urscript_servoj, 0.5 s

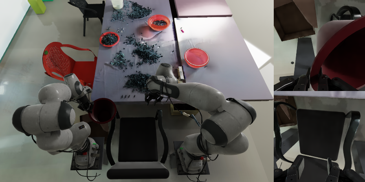R joints 4 -9 27 -139 28 118 9, 298 -93 706, -33 20 -92, 8 -97 -24, 51. L joints 31 -15 -28 -160 -19 119 16, 250 391 619, -40 -24 -89, 14 -97 20, 18. Camera -169 -19 1756, 48 3 -88, 4 -100 -1
servoj([0.0626, -0.1490, 0.4796, -2.4313, 0.4910, 2.0601, 0.1620]) # right
rq_move(108) # right
servoj([0.5325, -0.2572, -0.4806, -2.7860, -0.3324, 2.0730, 0.2736]) # left
rq_move(204) # left

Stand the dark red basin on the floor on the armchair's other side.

servoj([0.4855, -0.2736, -0.4699, -2.7895, -0.3338, 2.0753, 0.2459]) # left
rq_move(254) # left
